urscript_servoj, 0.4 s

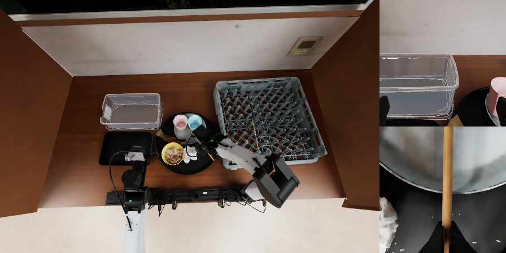R joints 41 93 51 -33 3 7, 248 -46 39, 23 15 -96, 56 -83 1, 7. L joints 1 0 1 -4 3 -1, 243 233 186, 100 -7 -5, -7 -100 1, 96. Camera 35 25 895, 36 0 -93, -4 -100 -1
servoj([0.7091, 1.6275, 0.8900, -0.5724, 0.0438, 0.1153]) # right
rq_move(237) # right
servoj([0.0101, 0.0002, 0.0225, -0.0686, 0.0528, -0.0255]) # left
rq_move(0) # left

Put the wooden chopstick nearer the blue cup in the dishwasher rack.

servoj([0.7986, 1.5006, 0.9921, -0.7933, 0.0611, 0.2065]) # right
rq_move(255) # right
